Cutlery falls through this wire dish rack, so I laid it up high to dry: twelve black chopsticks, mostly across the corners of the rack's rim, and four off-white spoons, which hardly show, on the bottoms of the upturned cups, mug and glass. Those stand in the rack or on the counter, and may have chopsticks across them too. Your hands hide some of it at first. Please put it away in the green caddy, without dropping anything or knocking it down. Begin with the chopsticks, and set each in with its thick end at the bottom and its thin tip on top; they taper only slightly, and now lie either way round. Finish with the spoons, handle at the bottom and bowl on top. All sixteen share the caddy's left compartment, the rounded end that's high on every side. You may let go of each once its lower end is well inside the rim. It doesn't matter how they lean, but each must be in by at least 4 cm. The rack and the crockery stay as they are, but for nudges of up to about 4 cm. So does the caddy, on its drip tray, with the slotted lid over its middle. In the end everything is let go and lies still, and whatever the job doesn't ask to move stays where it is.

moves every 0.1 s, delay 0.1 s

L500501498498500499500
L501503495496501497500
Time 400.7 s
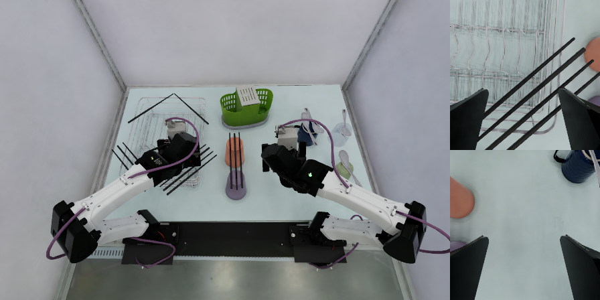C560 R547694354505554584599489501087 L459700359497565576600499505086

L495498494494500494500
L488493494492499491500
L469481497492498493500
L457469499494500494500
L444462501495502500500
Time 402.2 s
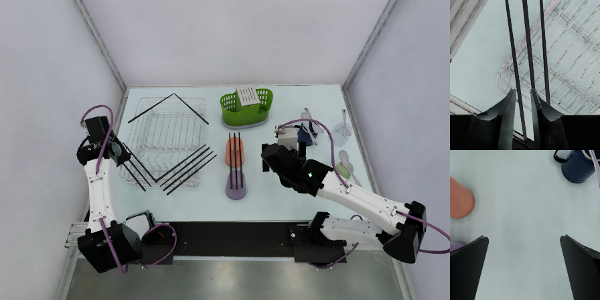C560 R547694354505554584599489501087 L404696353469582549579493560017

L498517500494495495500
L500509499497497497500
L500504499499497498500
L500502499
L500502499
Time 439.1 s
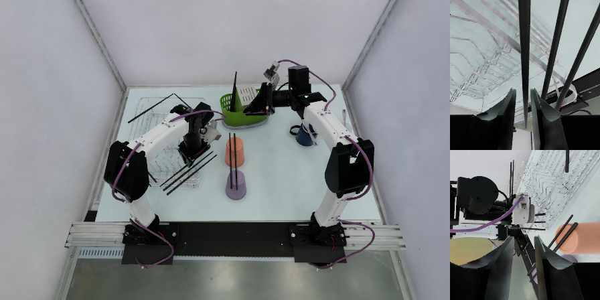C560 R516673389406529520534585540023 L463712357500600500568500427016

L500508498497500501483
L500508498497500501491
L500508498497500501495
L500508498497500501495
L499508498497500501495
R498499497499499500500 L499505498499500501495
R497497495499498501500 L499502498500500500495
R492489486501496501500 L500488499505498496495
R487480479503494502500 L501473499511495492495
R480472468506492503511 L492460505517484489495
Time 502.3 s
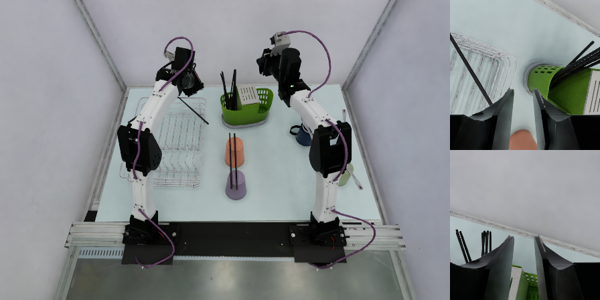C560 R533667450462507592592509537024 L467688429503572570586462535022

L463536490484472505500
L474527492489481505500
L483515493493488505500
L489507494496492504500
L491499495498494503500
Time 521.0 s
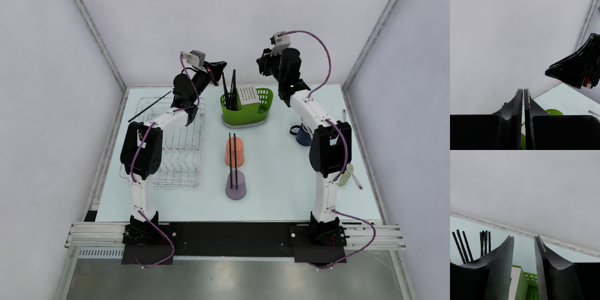C560 R533667450462507592592509537024 L498657435560465572572485433000

L506500495503500497500
L504493493503500497500
L503486491504500497500
L503484491504500496500
L503485491504500496500
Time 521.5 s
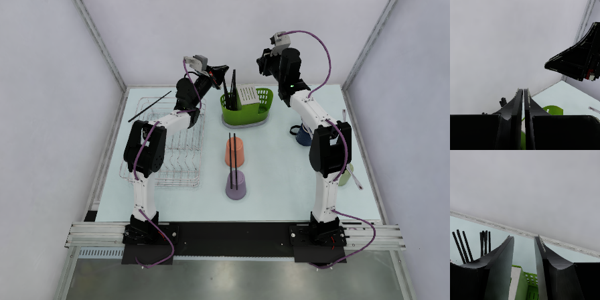C560 R533667450462507592592509537024 L499662435561466572572485432000

L503485491503500497500
L503486491503500497500
L503487492503500497500
L501487493503500497500
L498486496502499497500
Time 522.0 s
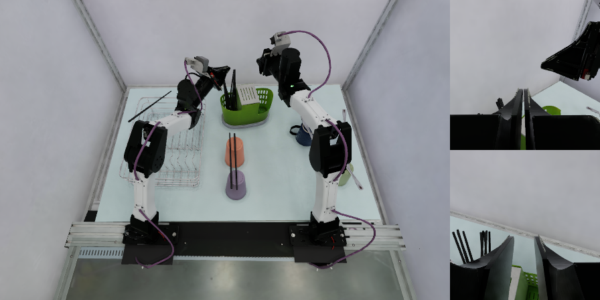C560 R533667450462507592592509537024 L501662434561464570571486431000

L496487498502498498500
L496489499
L497490498
L498491497
L499493498
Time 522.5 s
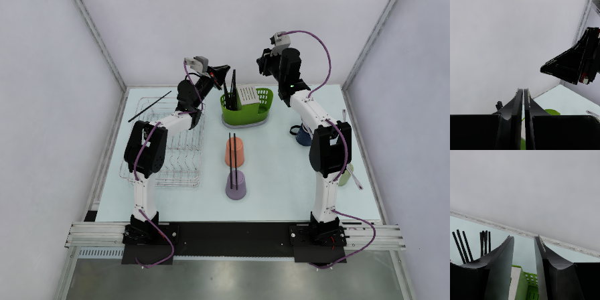C560 R533667450462507592592509537024 L500660434560462571572485432000

L499497499
hold
L500503501
L501503501
L501503501
L500503501
L500503501
L500503501
L501503501
L501503501
L501503501
L500513503496500504500
L499522506492500509500
L488535510486498517500
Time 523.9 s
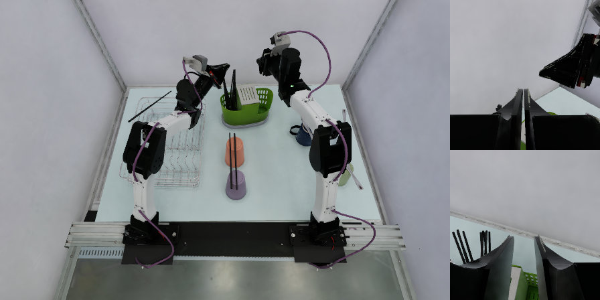C560 R533667450462507592592509537024 L500658433560462571572486432000

L477543513482496524500
L454542512479494531500
L433538512478491535500
L419534507477492538500
L415531501476493539500
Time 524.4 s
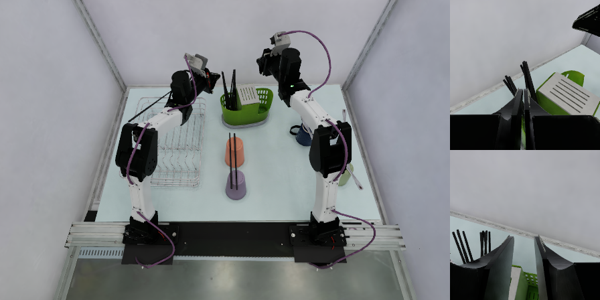C560 R533667450462507592592509537024 L491673437561494579578490438000

L414534492474496540526
L412539484472499540526
L410542478471501539522
L408543475471503537500
L411548476471504534500
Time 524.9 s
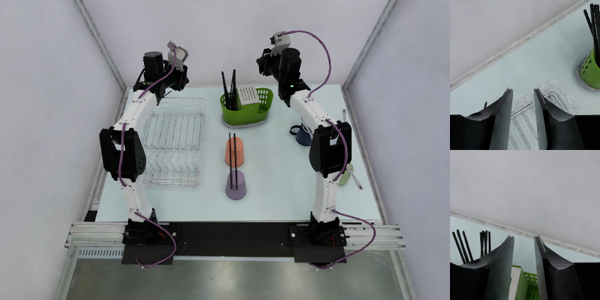C560 R533667450462507592592509537024 L453679438542542580584515448025

L413557478470505532500
L422561480471505526500
L430556482473505521500
L450549485478505514500
L466543489483504509500
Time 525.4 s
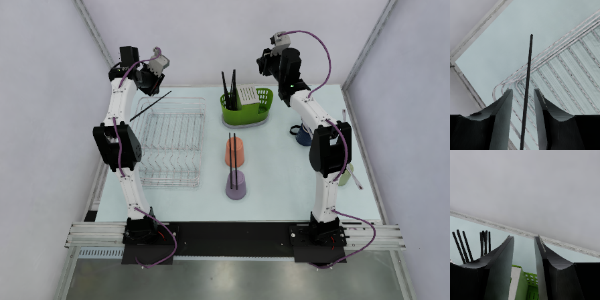C560 R533667450462507592592509537024 L423692434524573564576527441025

L483536491487504505500
L492529494490503502500
L495519498494502501500
L495513500496501500500
L495510500497501500500
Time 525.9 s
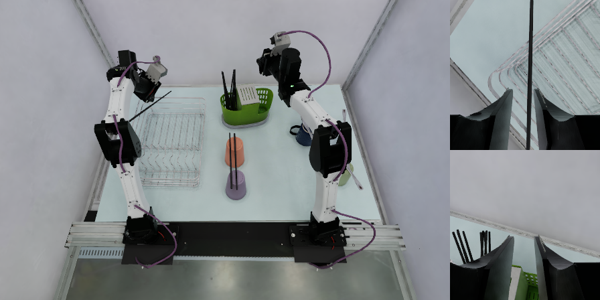C560 R533667450462507592592509537024 L417700431522581555573524436025

L495510501497500500500
L495510501497500500500
L495510501497500500500
L496510500
L496508499
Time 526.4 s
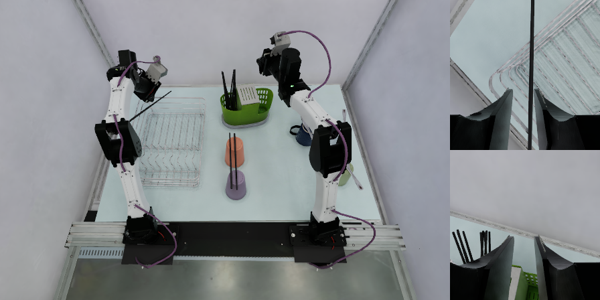C560 R533667450462507592592509537024 L417701432522582554572524435025

L498504498
L499499500
L501497500
L501497501
L501497501
L501497501
